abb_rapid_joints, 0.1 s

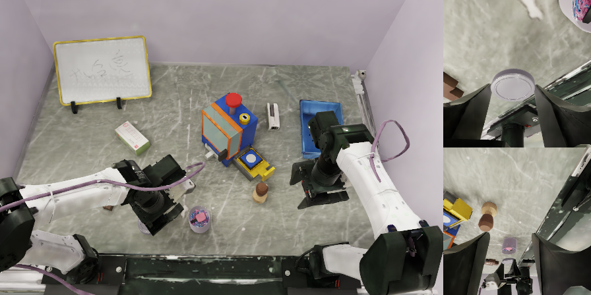R joints 9 71 61 -81 1 87, 171 -244 147, -2 -2 -100, -98 -21 2, 63. L joints -51 78 44 -47 -1 -1, 128 145 51, 11 -12 -99, -76 -65 0, 64. Camera -175 -14 938, 52 -3 -86, 1 -100 4
T_ROB_R: MoveAbsJ [9.1,71.4,60.6,-81.1,1.0,87.5], vmax, fine, tool0;
T_ROB_R: g_MoveTo 63.1;
T_ROB_L: MoveAbsJ [-51.4,78.0,43.9,-47.4,-1.2,-1.5], vmax, fine, tool0;
T_ROB_L: g_MoveTo 63.9;

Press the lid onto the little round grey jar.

T_ROB_R: g_MoveTo 63.6;
T_ROB_L: MoveAbsJ [-60.3,82.0,56.8,-56.2,-2.3,-8.8], vmax, fine, tool0;
T_ROB_L: g_MoveTo 50.4;
